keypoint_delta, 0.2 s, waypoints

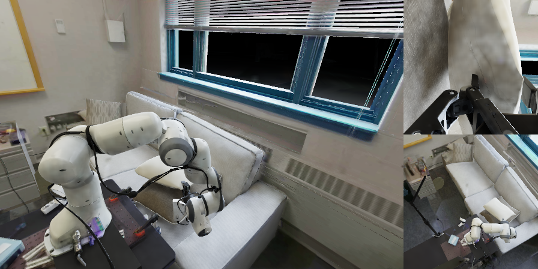R -72 799 918, -37 5 93, -2 -100 4, 48. Camera 1058, 2 44 90, 100 -5 0

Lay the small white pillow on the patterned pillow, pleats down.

R499501499498464500499541497
